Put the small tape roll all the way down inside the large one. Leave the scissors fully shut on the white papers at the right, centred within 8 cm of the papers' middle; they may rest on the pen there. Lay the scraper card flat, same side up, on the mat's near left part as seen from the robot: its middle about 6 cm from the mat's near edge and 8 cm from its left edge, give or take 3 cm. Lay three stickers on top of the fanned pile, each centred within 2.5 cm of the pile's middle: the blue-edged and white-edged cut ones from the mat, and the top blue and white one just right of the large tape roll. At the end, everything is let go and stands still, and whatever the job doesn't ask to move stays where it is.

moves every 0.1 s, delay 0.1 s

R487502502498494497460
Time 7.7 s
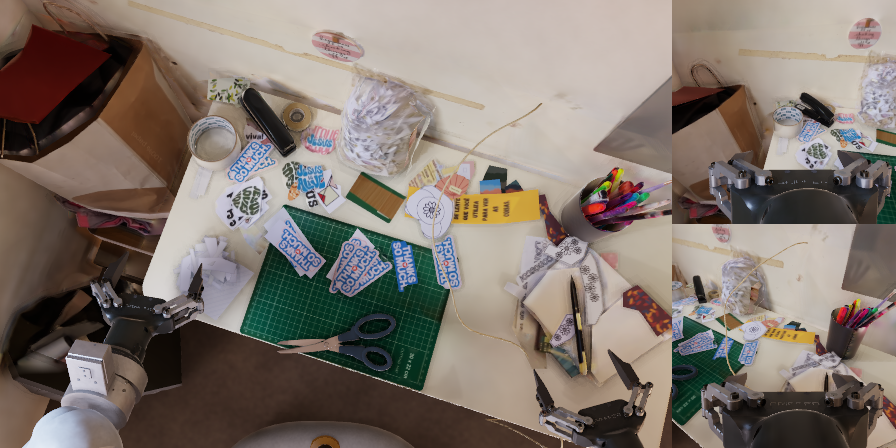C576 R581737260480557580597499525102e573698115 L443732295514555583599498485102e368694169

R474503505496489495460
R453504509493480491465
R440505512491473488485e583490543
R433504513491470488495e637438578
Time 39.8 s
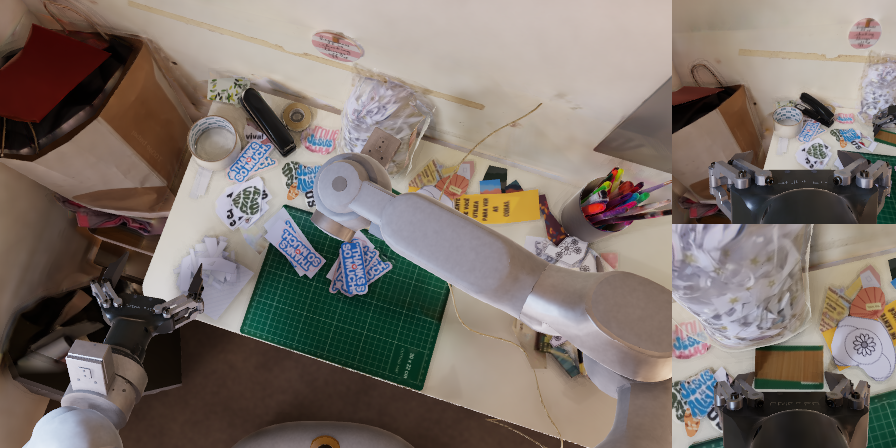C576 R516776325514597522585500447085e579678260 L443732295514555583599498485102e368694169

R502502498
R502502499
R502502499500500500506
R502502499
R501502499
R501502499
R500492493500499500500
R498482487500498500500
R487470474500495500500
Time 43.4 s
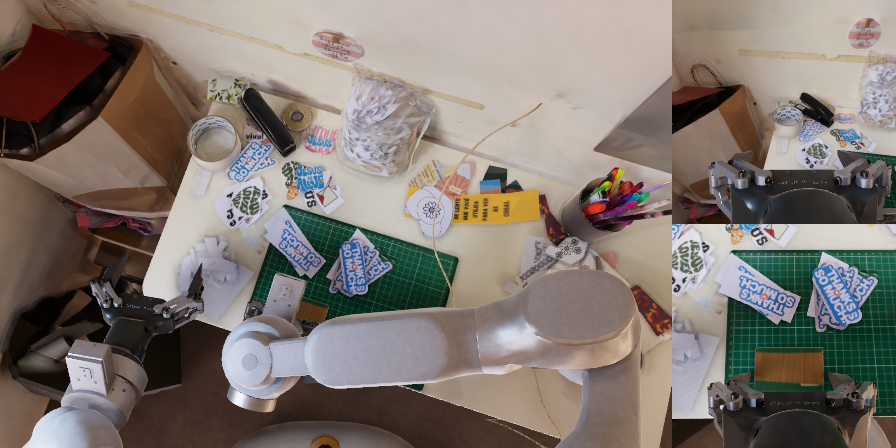C576 R486775277509597524595499469094e567677264 L443732295514555583599498485102e368694169

hold
hold
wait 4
R500491498 L509504512497502501460
R500482496501498500500 L517508523493504503460
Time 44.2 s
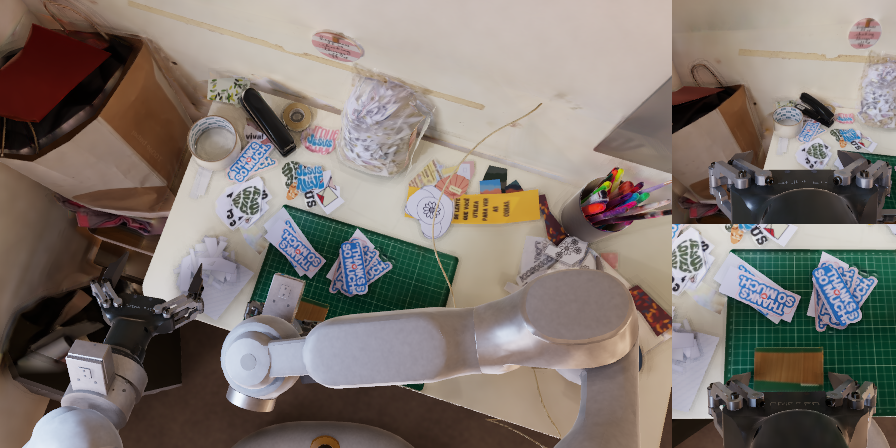C576 R486776277509597524595499469094e567677264 L443732295514555583599498485102e368694169

R500464492502496501500 L525509540490506504460e507516580
R502452489502495501500 L532512549488507505460e497486609
R514450489502494501500 L529513556488508508465
R527455489502493501500 L530517554486508508477
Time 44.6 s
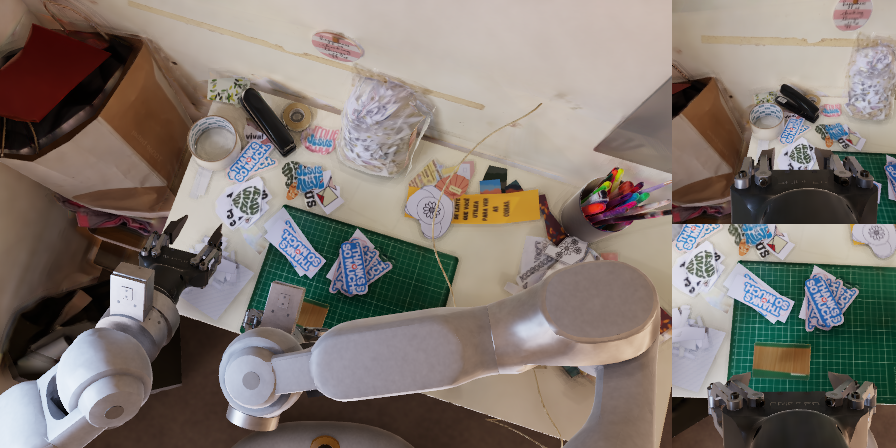C576 R489761273508596526597498474094e571668265 L457737310519568570597499475043e371696203

R542467491502494501500e546462491 L529515557486508508491e519439603
R548475492502494501500e551463484 L528515558487508508500e529428596
R555481493502495499500 L526515560487507508500e543420588
R554482491502495500500 L523515560488506509500
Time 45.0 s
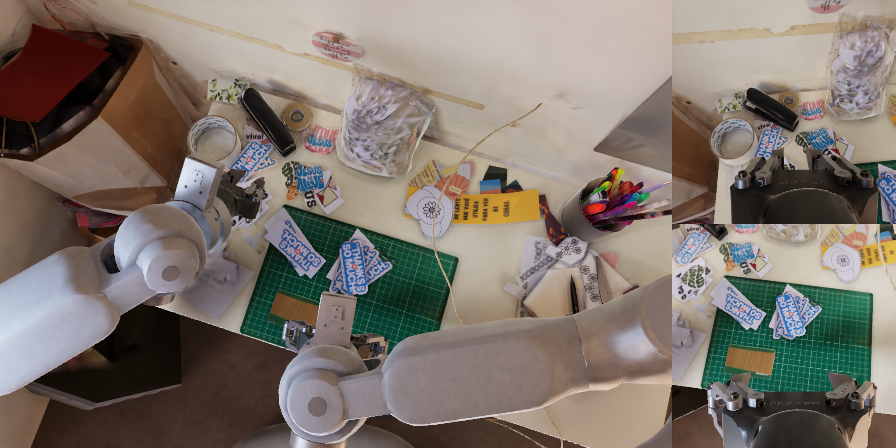C576 R505749270506596529599499483094e589655260 L473744329522583551592500461028e381673243

R553483491502495500500 L521514560488506509500
R554483491501495500500 L521514560487506509500e609404556
R553482492501495501500e557476443 L510517558492504508500
R553482492502495501500e555480432 L503522555495502507500e612472519
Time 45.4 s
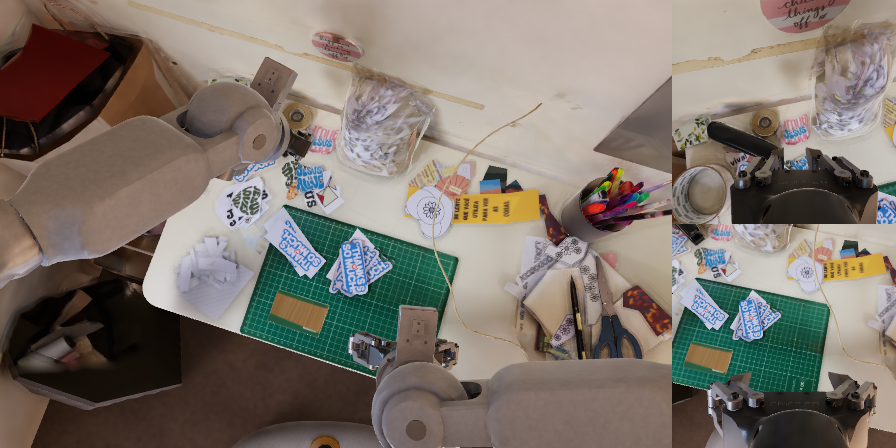C576 R527742267503595531600499491094e612647244 L489752347520593530586497449028e412642268

R551483492502496500500 L495531537498500505500e571505509
R547485492501497500500 L491529527503500504500
R534488495502498500500 L492532511
R523491497502499501500 L501529502
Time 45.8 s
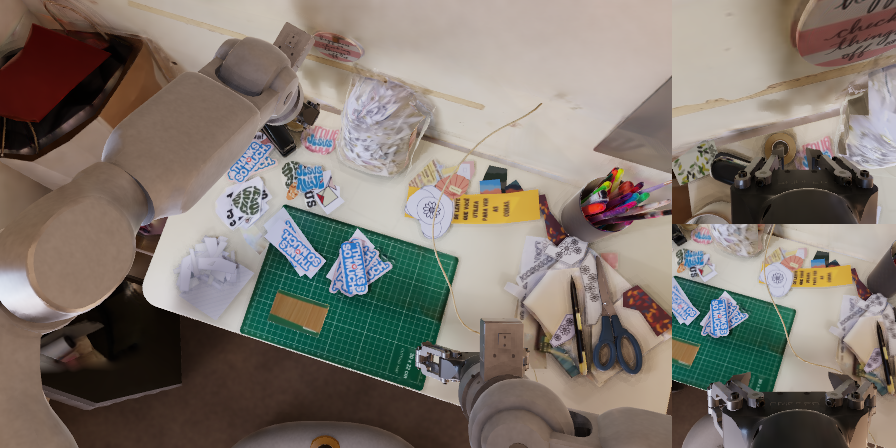C576 R547736264502594533600499498094e630642218 L489764359516595526586500448028e439641273

R510496497 L502513503
R504498500 L499504503
L499499502
hold
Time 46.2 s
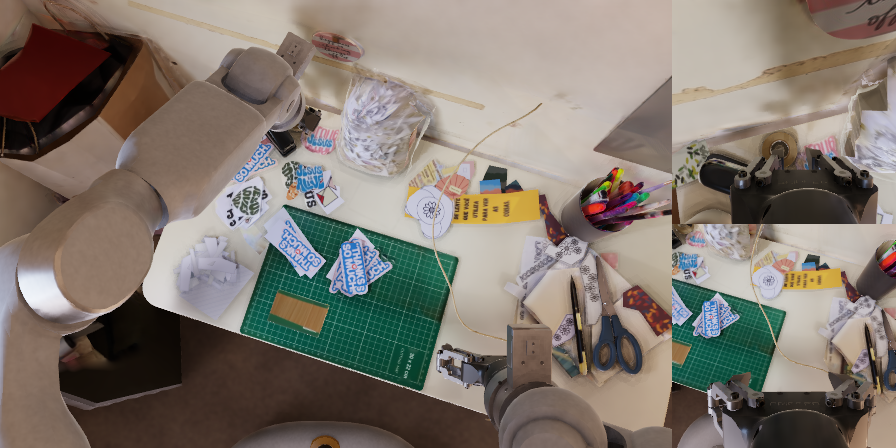C576 R551735264501594534600499499094e633643208 L489769359516595527586500448028e441647273

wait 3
L500503501
L500506501
L499508501
L500508500
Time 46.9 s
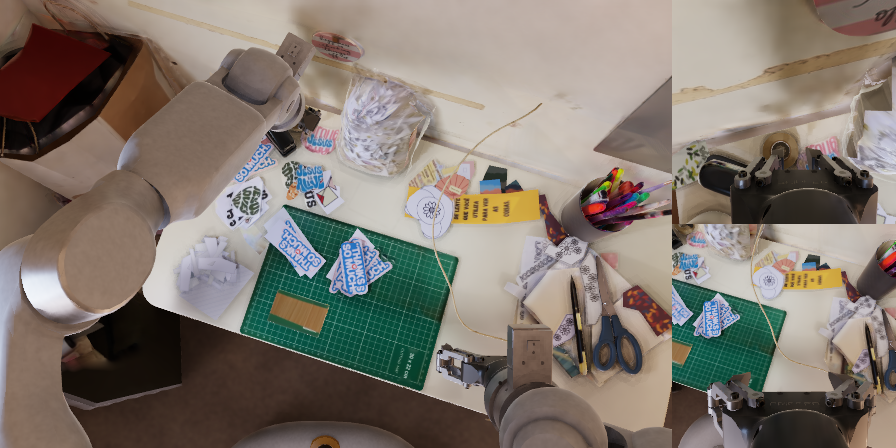C576 R551735263501594534600500499094e633643207 L489770360516595527586500448028e441648273

L500507501
L500506501
L500506501
L500506500
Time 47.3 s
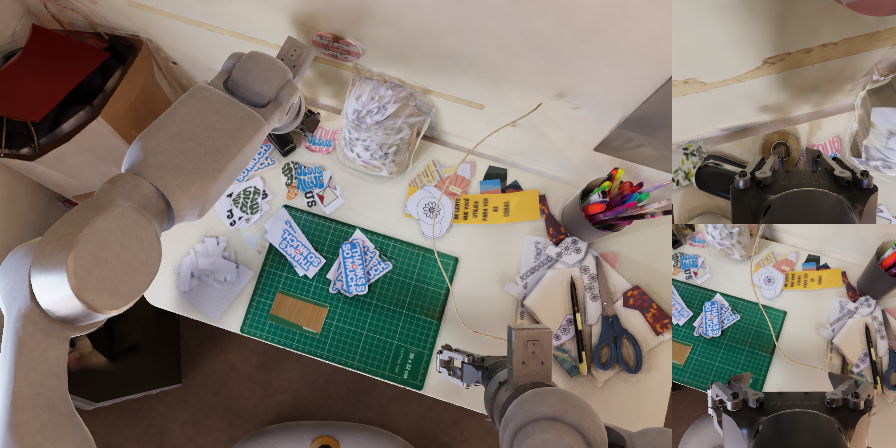C576 R551735263501594534600500499094e633643207 L489773360516595526586500448028e442650273

L501507499
L500507500
L501507500
L500500500
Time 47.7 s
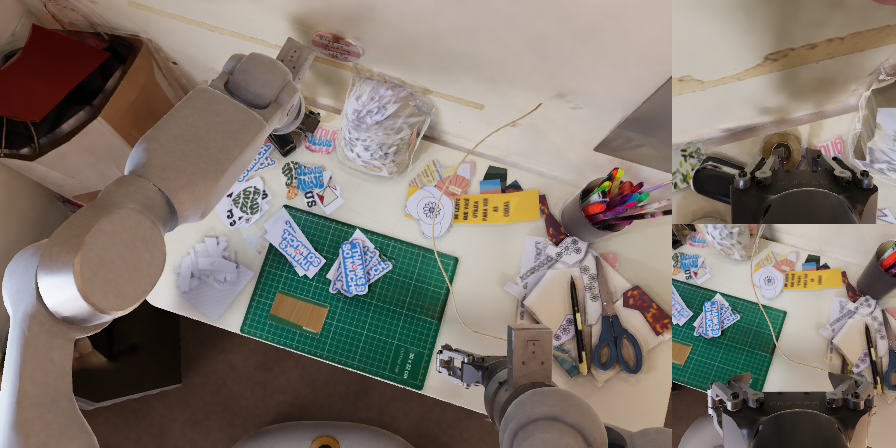C576 R551735263501594534600500499094e633643207 L489774360516595527586500448028e442652273

L500500500
hold
hold
L500501499500500500473
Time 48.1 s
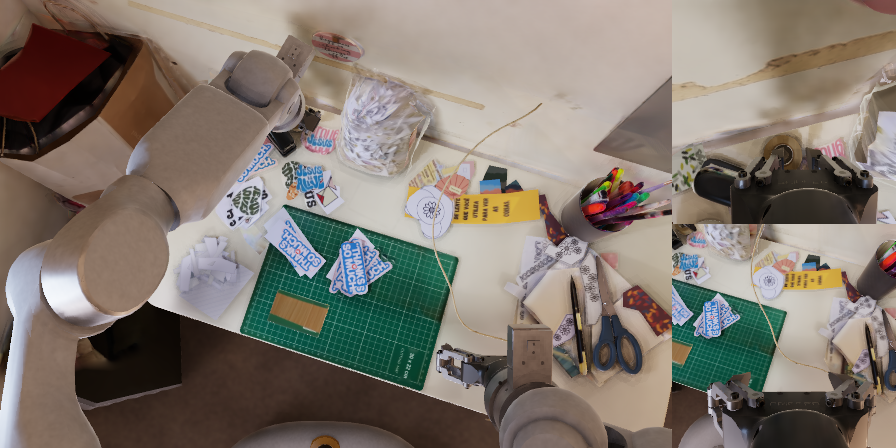C576 R551735264501594534600500499094e633643207 L489774361516595527586500448028e443652273

L500500499500500500473
L500500499500500500483
L500499500500500500490
L500499500500500500490
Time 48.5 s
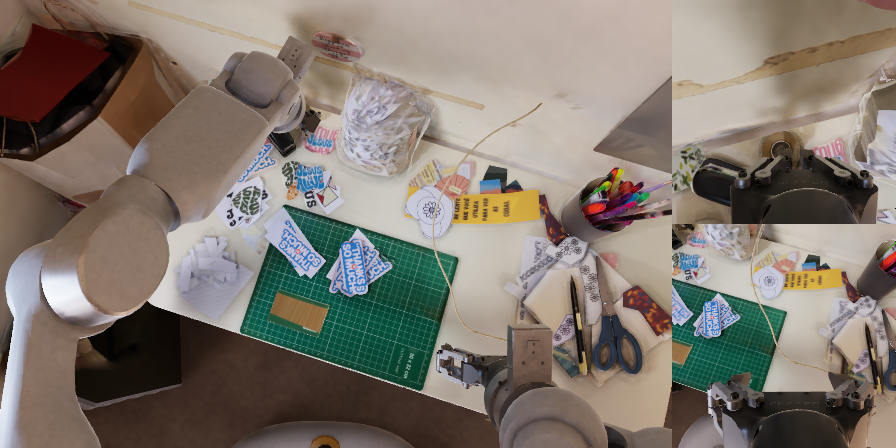C576 R551735264501594534600500499094e633643207 L489774361516595527586500448011e443652273

L500499500500500500490
L500487500
L500475500
L501460501
L502455498
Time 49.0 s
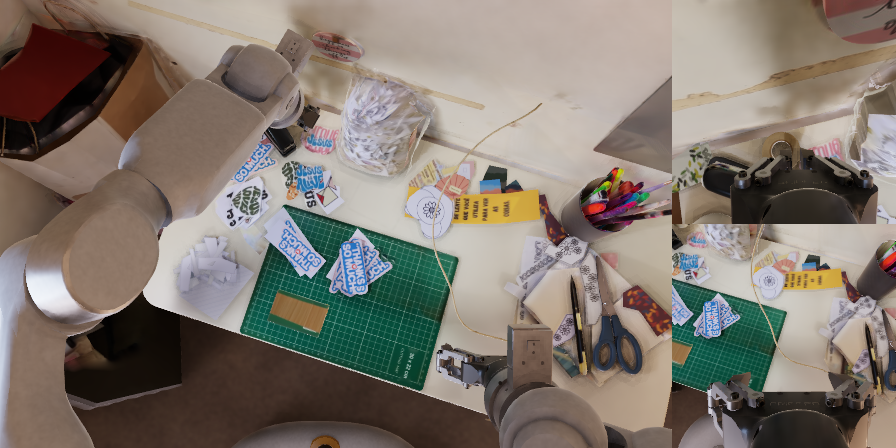C576 R551735264501594534600500499094e633643207 L488770361516595527586501448011e442648273

L490459493500502499490
L475466489501503500490
L453491482500504501490
L446508478499506501490
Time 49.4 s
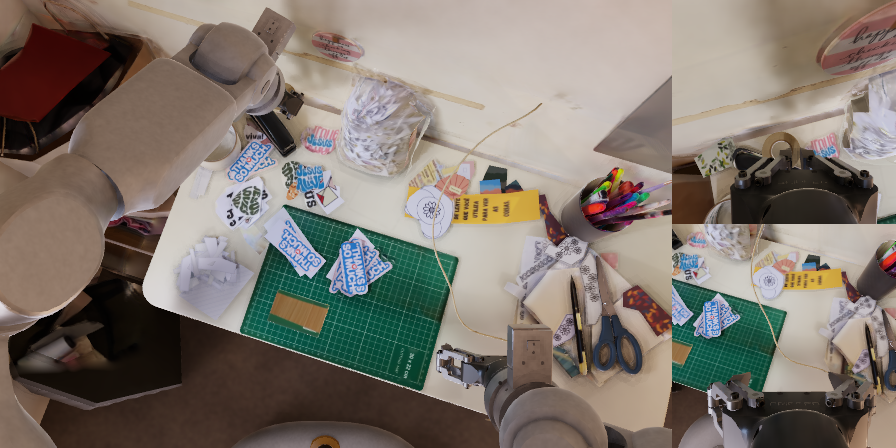C576 R551735264501594534600500499094e633643207 L484753359517595528585500447011e434632272

L442519475498506501490e457495492
L445515479499506500490e460496490
L462510484500505499490
L473507489500503500490
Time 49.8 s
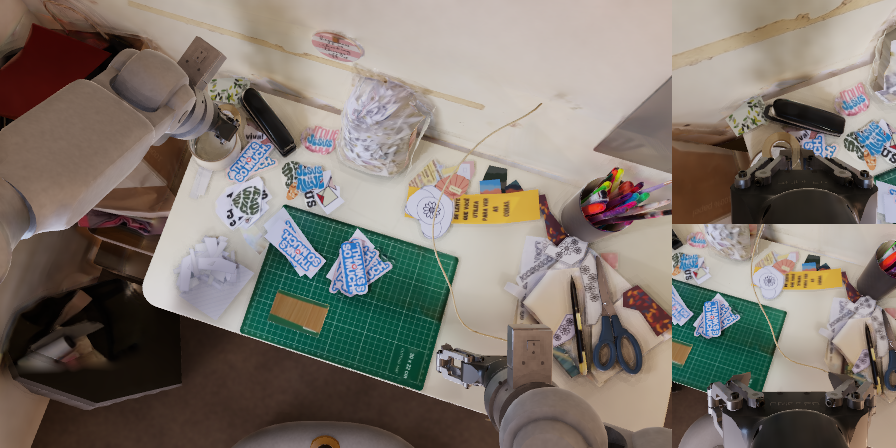C576 R551735264501594534600500499094e633643207 L459758351518595526580501440011e417628268

L491503494
L497500499e503496500
L501499501e505496501
L501499501
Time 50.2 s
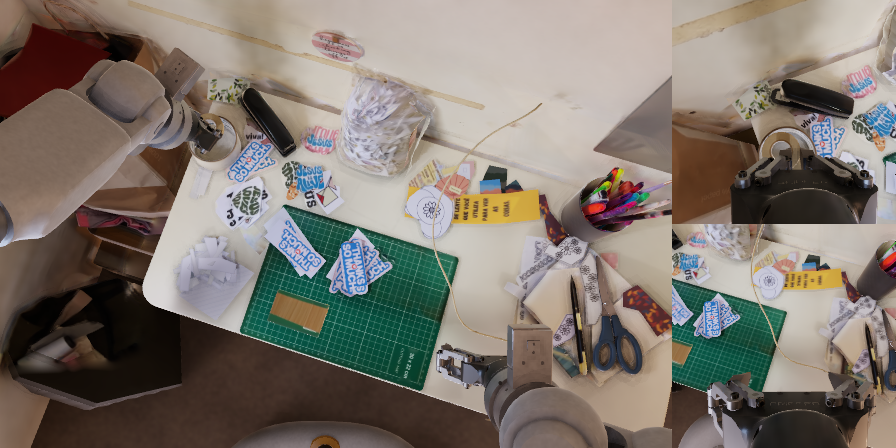C576 R551735264501594534600500499094e633643207 L454759348519595525579500438011e414627267

hold
hold
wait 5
L498508499
L497516499
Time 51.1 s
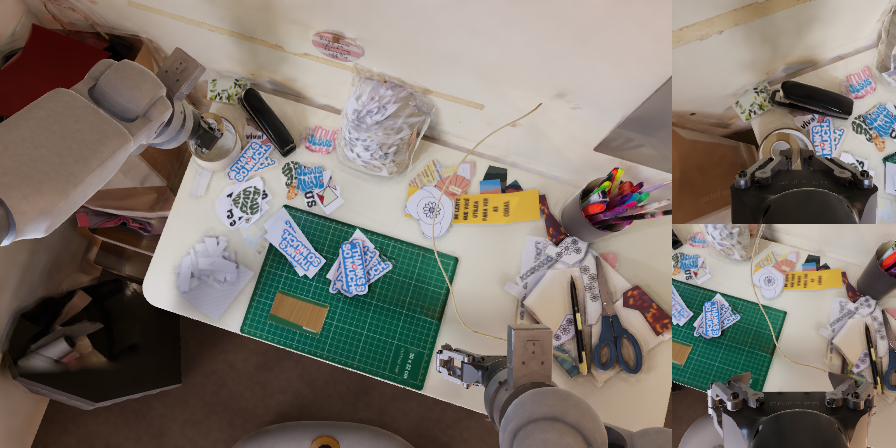C576 R551735264501594534600500499094e633643207 L455759349519595525578501438011e415627267

L496526497
L498529498
L499526499
L499523500
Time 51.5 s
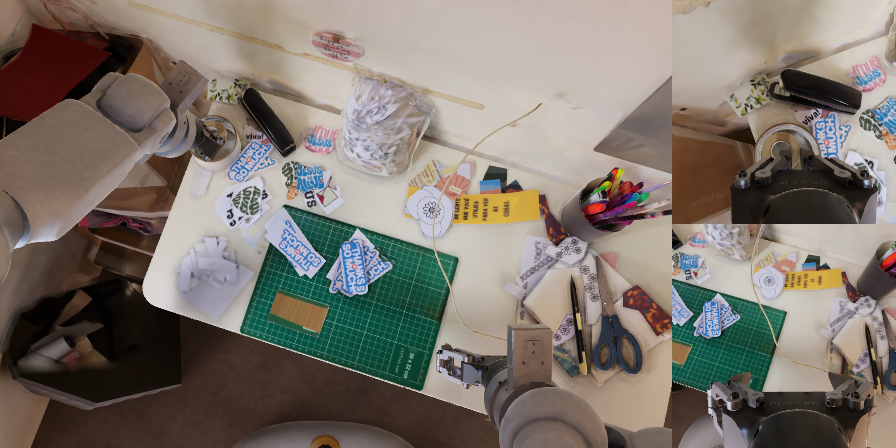C576 R551735264501594534600500499094e633643207 L454767348519595525578500438011e416632269

L498516501
L499511500
L500505501500500500514e507502502
L500503500500500500508e507499502
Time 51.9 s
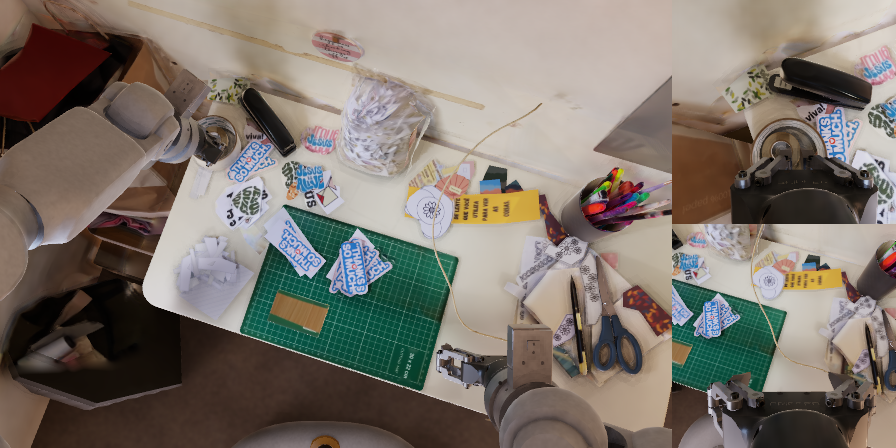C576 R551735264501594534600500499094e633643207 L454773348519595525578501438011e417637270

L499501500500500500506
hold
hold
hold
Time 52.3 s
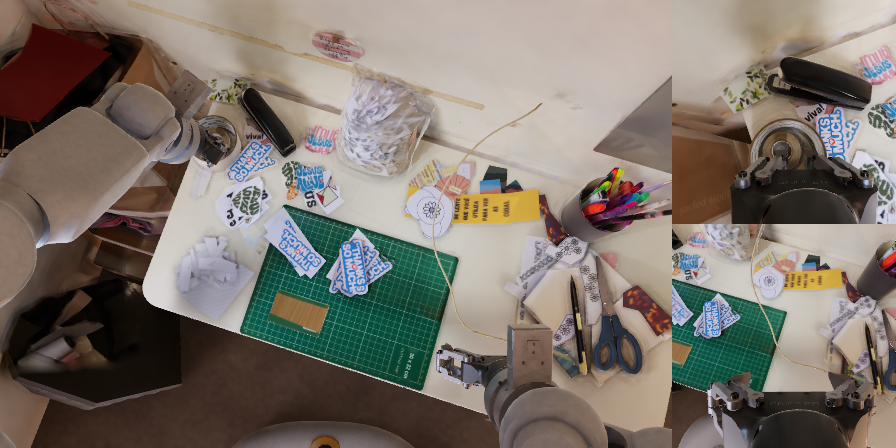C576 R551735264501594534600500499094e633643207 L454774348519595525578500438019e419636270

L499490500
L499480500
L499460500498500502500
L500449497496501504500
L523464498493503510534
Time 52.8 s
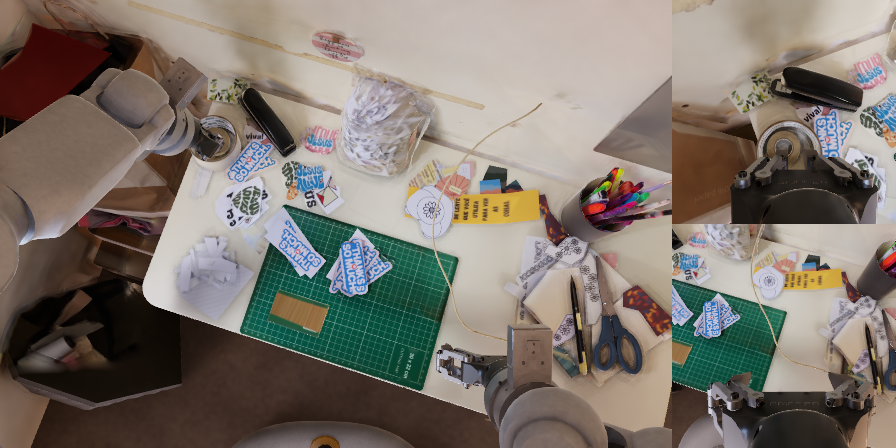C576 R551735264501594534600500499094e633643207 L453766348518596523579500438019e418631269

L544490494488505516534
L546521494491504512525
L522536505497502508507
L497537502498500504500
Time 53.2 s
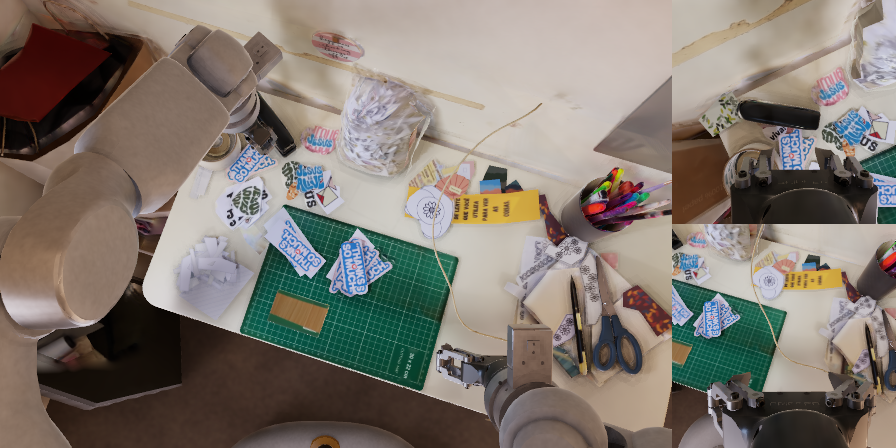C576 R551735264501594534600500499094e633643207 L469759346505599511575504434051e443628271

L500526501
L498509504
L498504500
hold
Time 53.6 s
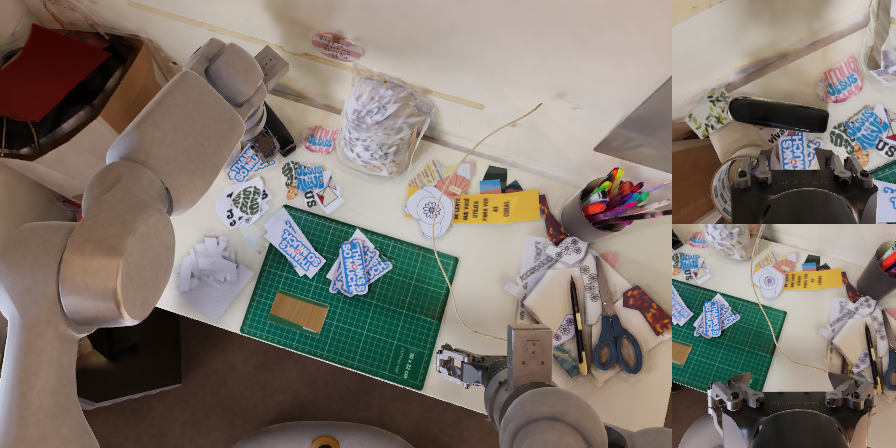C576 R551735264501594534600500499094e633643207 L468770346501600509575505434052e449638272

hold
L500501502499502499493
L502500505497504498493
L501503506497504498494
L500504506498502499500
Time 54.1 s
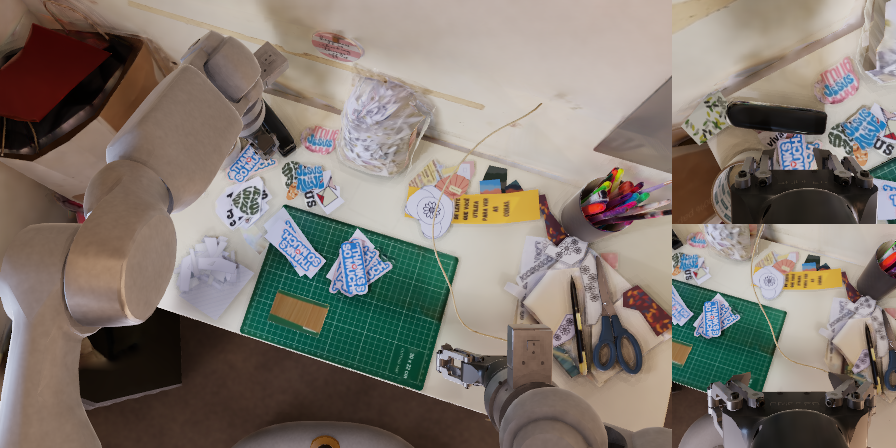C576 R551735264501594534600500499094e633643207 L469770347504600507572502431047e449640273

L499504503
L499502501
hold
L499502499
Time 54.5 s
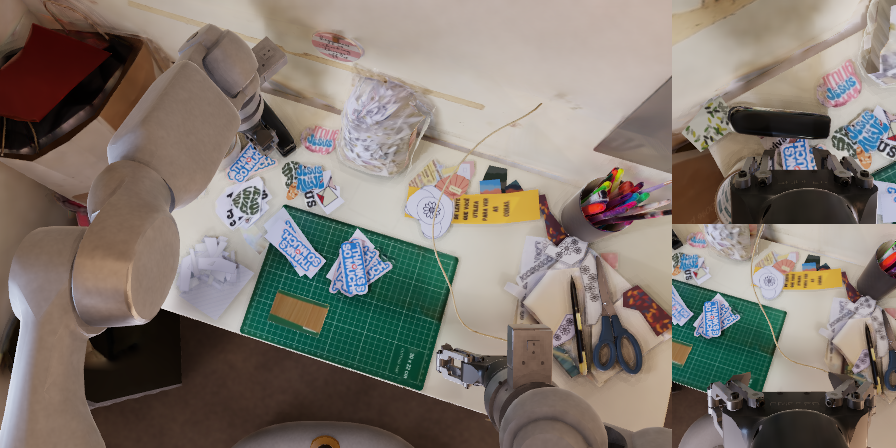C576 R551735264501594534600500499094e633643207 L469771349505600506571501429045e449643273

L499502499
L499502499
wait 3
L499502499
L498505497
L498506497
L499505498
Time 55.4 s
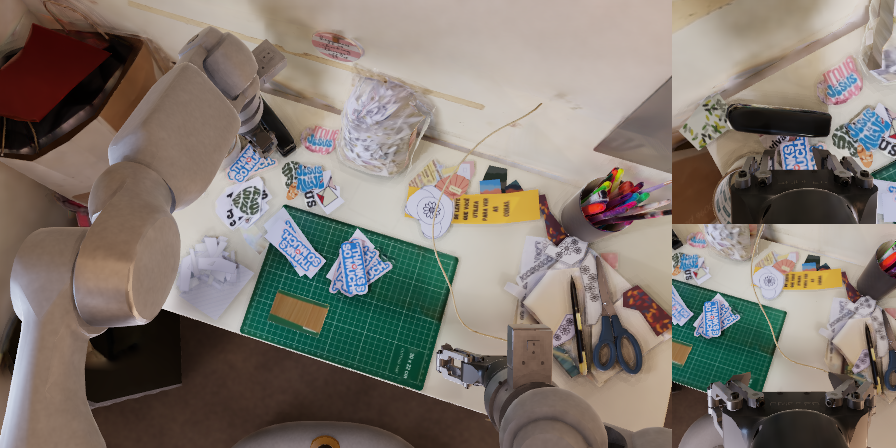C576 R551735264501594534600500499094e633643207 L469772348505600505571500430045e449644273

L499505499
L500505500
L500505500
L500504501
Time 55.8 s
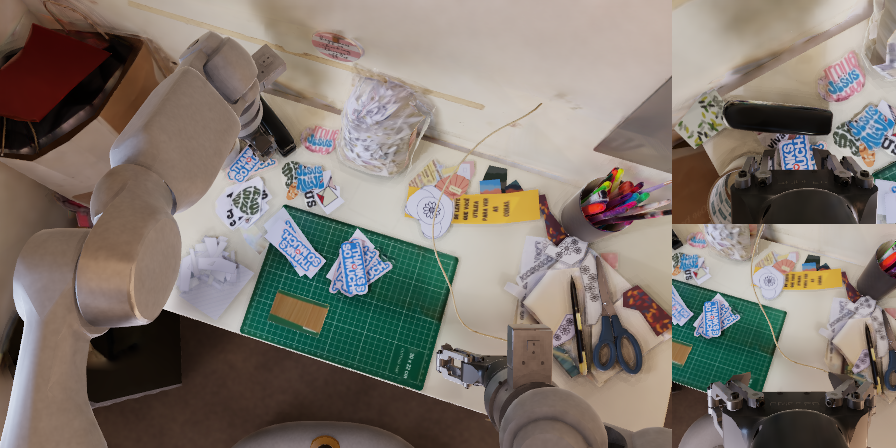C576 R551735264501594534600500499094e633643207 L468774347504600505571500430045e449645273

L500500500
L500500500
hold
hold
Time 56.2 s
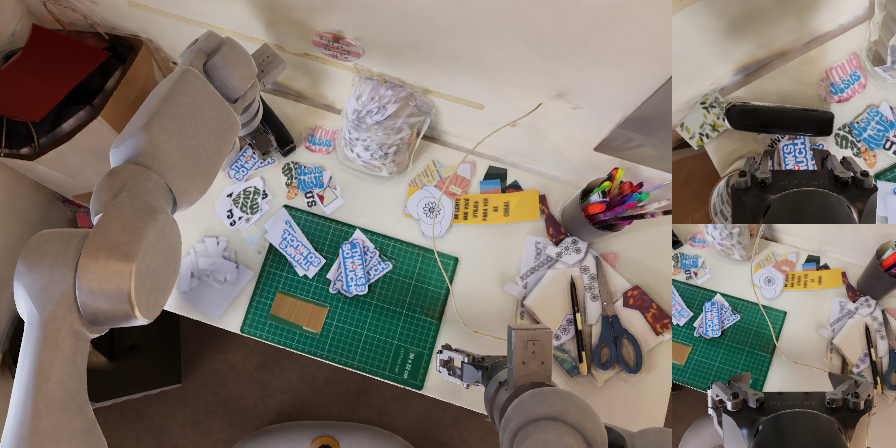C576 R551735264501594534600500499094e633643207 L468774348505600505571500430045e449646273

L500501500500500500484
L500501500500500500484
L500501499500500500488
L500501499500500500494
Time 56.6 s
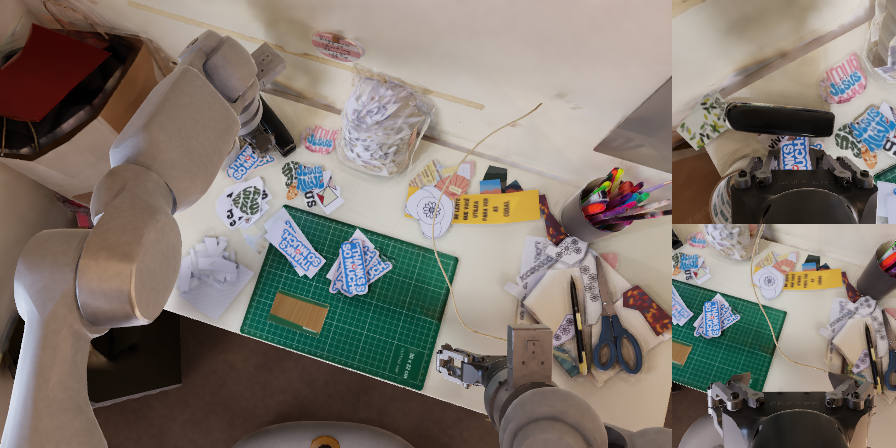C576 R551735264501594534600500499094e633643207 L468774348505600505571500430035e449646273

L500501499500500500494
L500501499500500500494
L500501499500500500504
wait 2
L503492496
L506484494
L519479484
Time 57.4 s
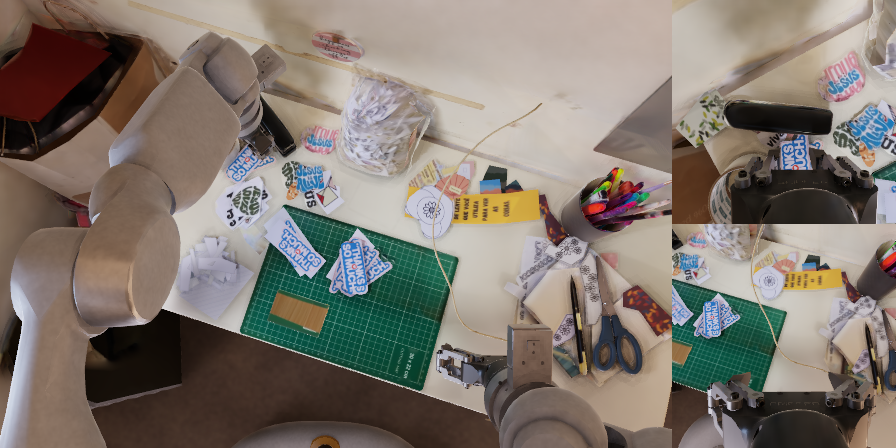C576 R551735264501594534600500499094e633643207 L469773347504600505571501430035e448643273

L529479473
L540489457
L543498451
L546502447497501500500
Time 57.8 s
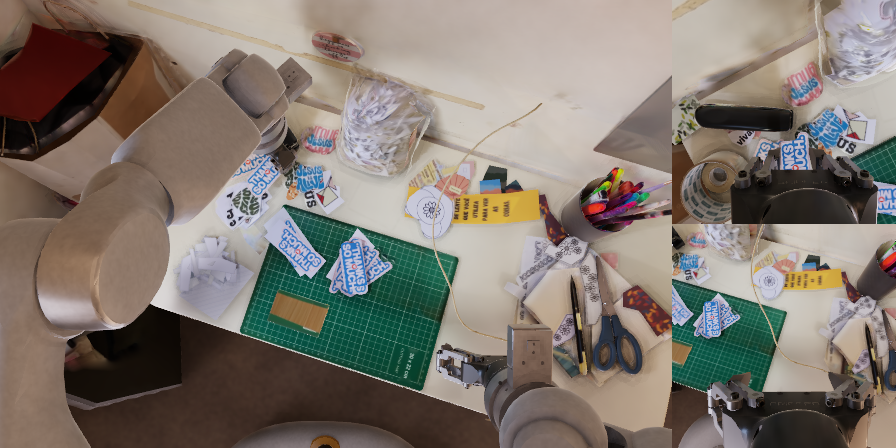C576 R551735264501594534600500499094e633643207 L477766339504600507572502430035e448631271

L546500449
L546499451
L545499451
L543499453
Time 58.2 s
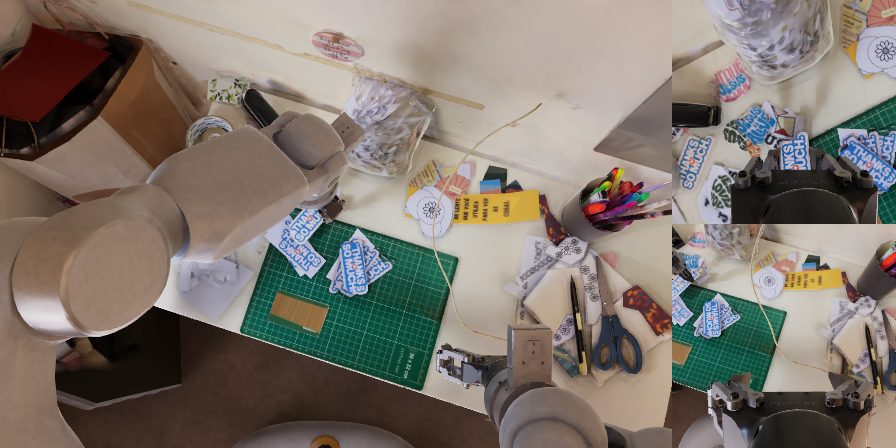C576 R551735264501594534600500499094e633643207 L497767318504600506572501431035e448627270

L542499455
L532501465
L523501474
L510499489
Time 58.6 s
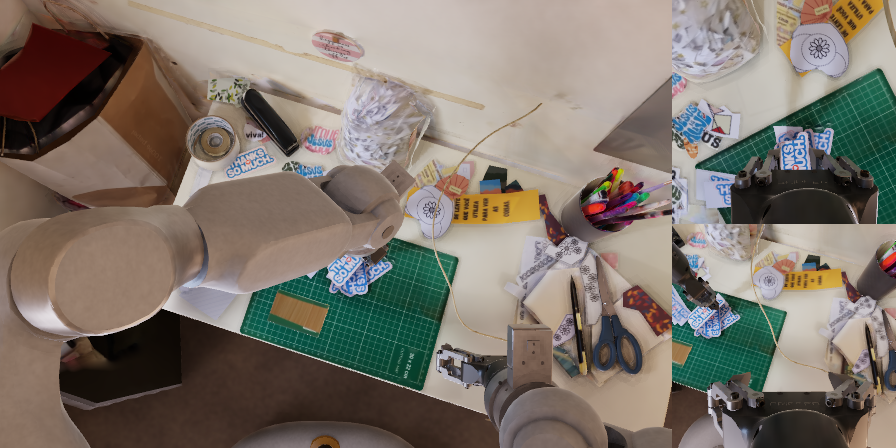C576 R551735264501594534600500499094e633643207 L510767304504600505571500430035e448629271

L505499495
hold
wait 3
L501506500
L501512500
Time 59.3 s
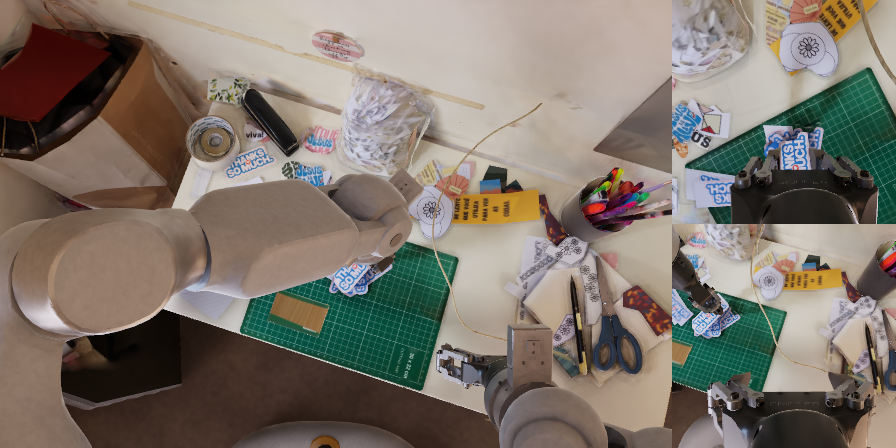C576 R551735264501594534600500499094e633643207 L513767301504600505571500430035e448630271

L500513500
L500508502
L501503502501500500514
L501501501500500500511e496505501
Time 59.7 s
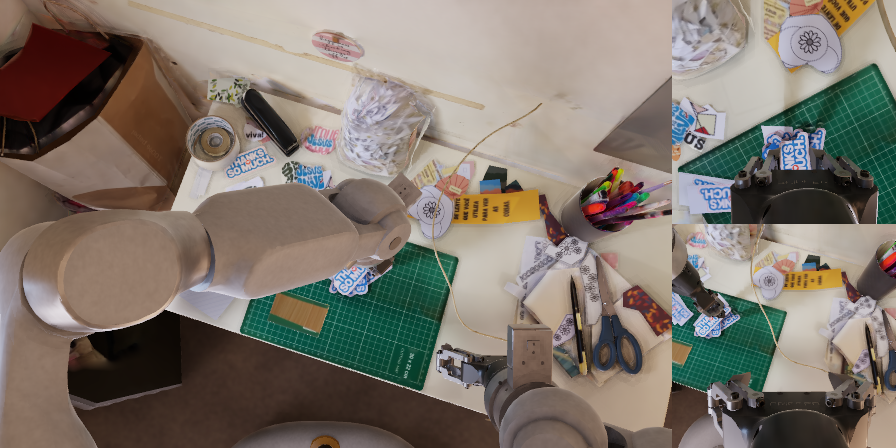C576 R551735264501594534600500499094e633643207 L513771301504600505571500430036e448634272

L501500501500500499508e496504501
Le496503501
hold
hold
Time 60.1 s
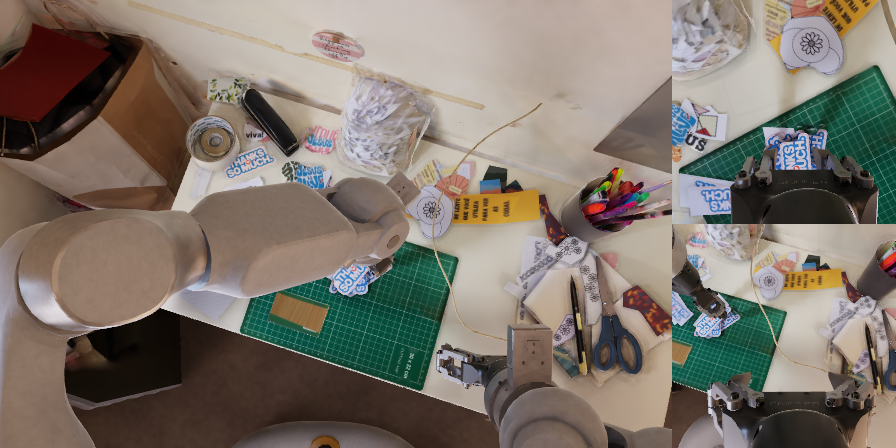C576 R551735264501594534600500499094e633643207 L513771301505600505571500430045e447635272

L500487499501500499500
L498474499502500498500
L479463497504500496500
L459461491505500495500e435468491
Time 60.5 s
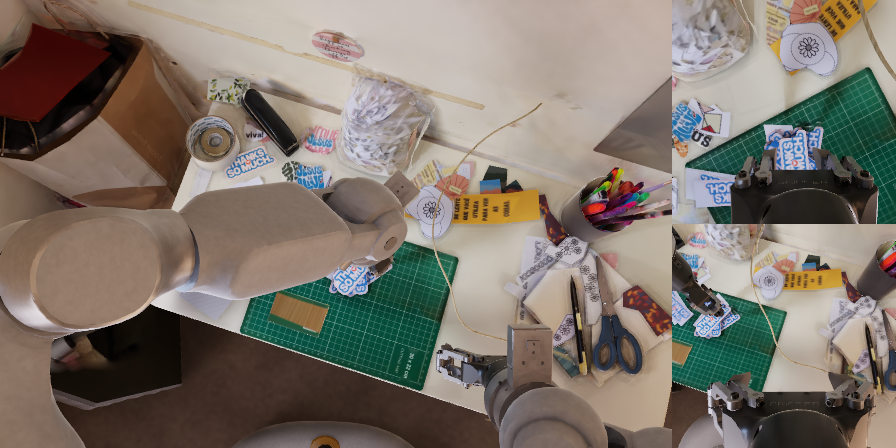C576 R551735264501594534600500499094e633643207 L513767301506600506571500430045e445631272

L442471483505500496500e423474485
L441481476504501495500
L437486475504501495500
L436486477504500495500
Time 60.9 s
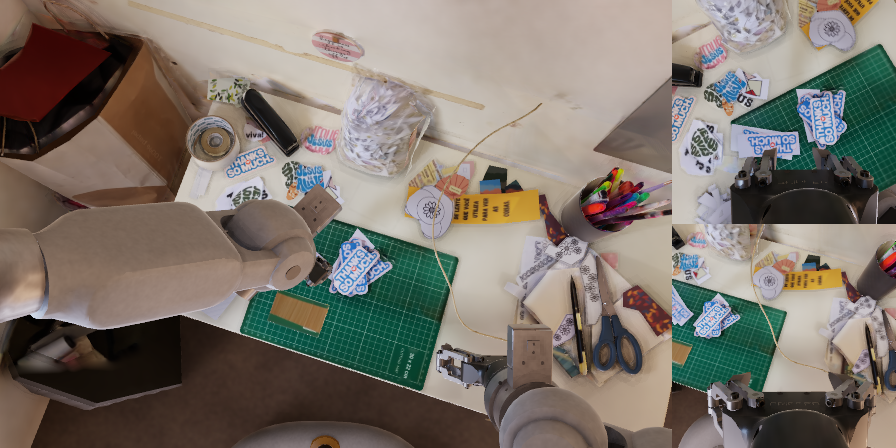C576 R551735264501594534600500499094e633643207 L489754297513598516572501430045e415619264

L440486477503500495500e438481460
L442486478503500495500e442483454
L455488485503500497500
L469493487502500498500
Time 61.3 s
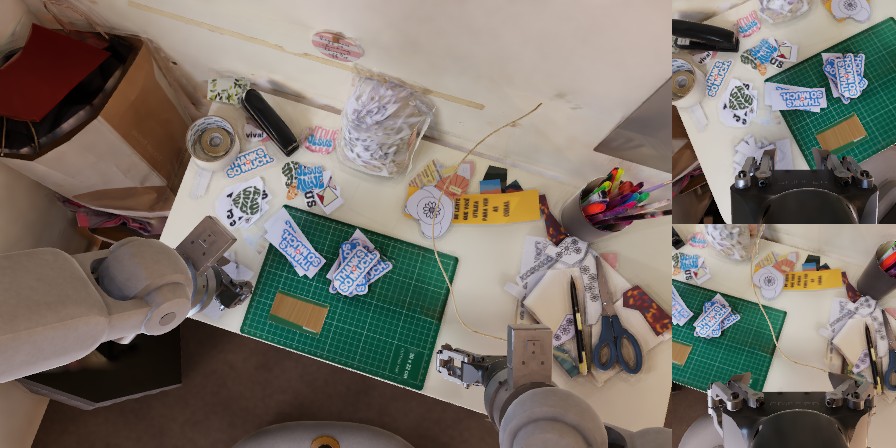C576 R551735264501594534600500499094e633643207 L464749290519596521572501430045e390613249

L487495494
L496498497e499495496
L501498500e504494501
hold
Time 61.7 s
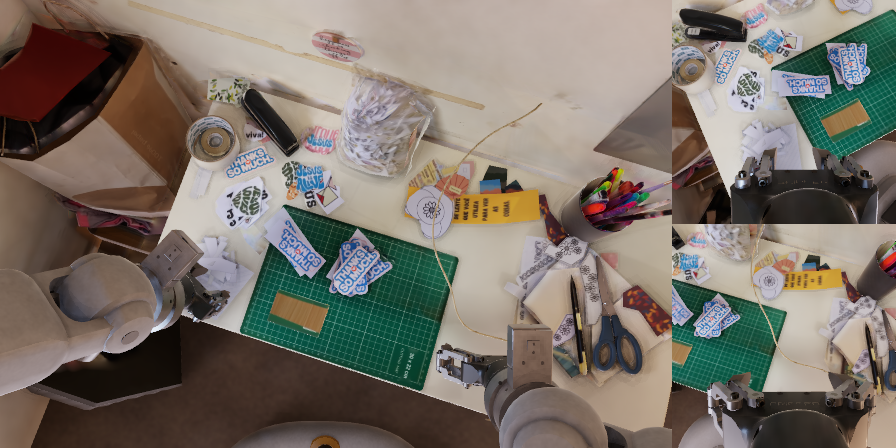C576 R551735264501594534600500499094e633643207 L459747287521595522572501430045e383612242

hold
hold
hold
hold
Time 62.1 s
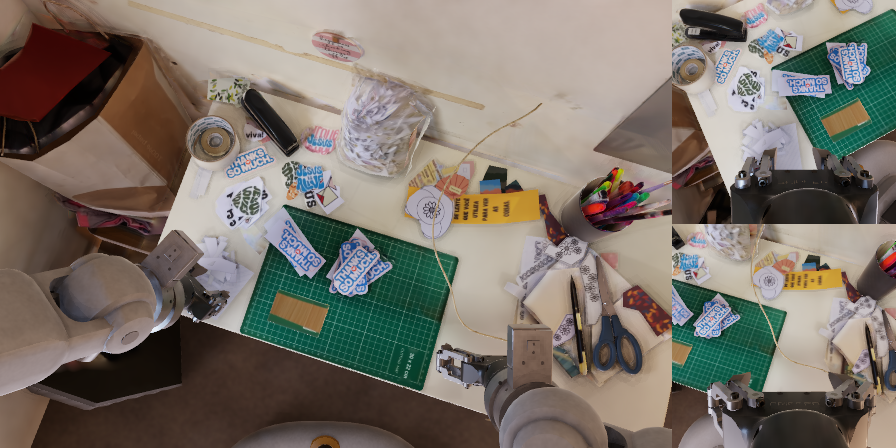C576 R551735264501594534600500499094e633643207 L459747287521595522572501430045e384611243

hold
hold
hold
hold
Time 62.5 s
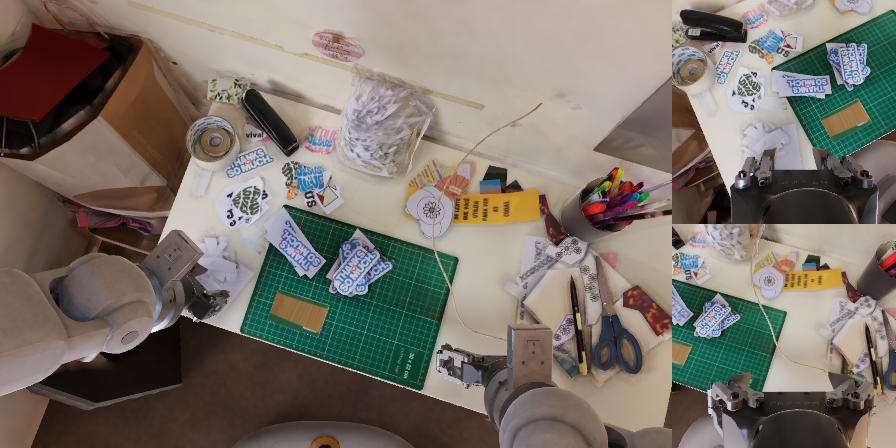C576 R551735264501594534600500499094e633643207 L459747287521595523572501430045e384611242

hold
hold
hold
hold
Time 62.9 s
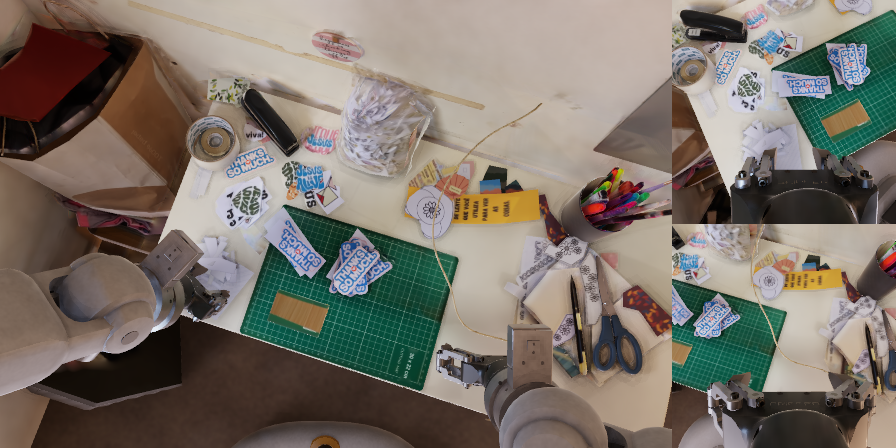C576 R551735264501594534600500499094e633643207 L459747287521595523572501430045e384611242

done
